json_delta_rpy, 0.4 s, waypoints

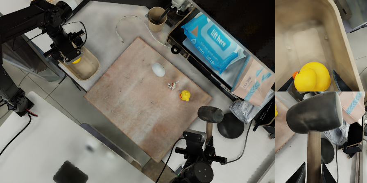R 334 -307 128, 85 3 -52, 38 -73 57, 20. L 268 274 34, -13 -44 -89, -96 28 0, 51. Camera 180 -122 1022, 14 11 -98, 64 -77 0

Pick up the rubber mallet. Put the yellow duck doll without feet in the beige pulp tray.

{"right": {"position": {"x": 11.9, "y": -3.0, "z": 8.0}, "rotation": {"roll": -7.4, "pitch": -2.5, "yaw": 11.9}, "grip": 0.00}, "left": {"position": {"x": 0.8, "y": 6.4, "z": 51.4}, "rotation": {"roll": -0.1, "pitch": -0.2, "yaw": 0.3}, "grip": 0.61}}
